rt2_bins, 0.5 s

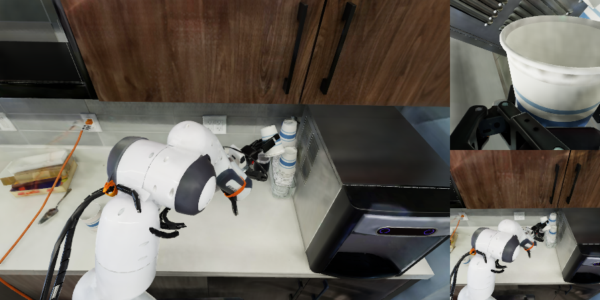R 621 -424 366, 57 -78 25, 70 31 -64, 73. Camera -150 -208 1004, 73 -2 -68, -1 -100 2

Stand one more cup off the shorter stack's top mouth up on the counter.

0 109 173 112 90 190 123 45
